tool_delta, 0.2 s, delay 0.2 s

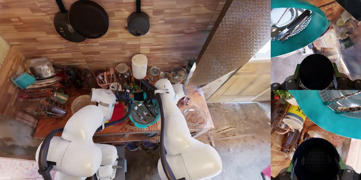R 15 956 484, -77 61 19, 4 34 -94, 74. L -19 957 483, 81 54 23, -3 -34 94, 62. Camera 1210, -2 87 49, 100 2 0

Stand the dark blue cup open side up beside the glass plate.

R500499499500500500460 L497500501501500501520
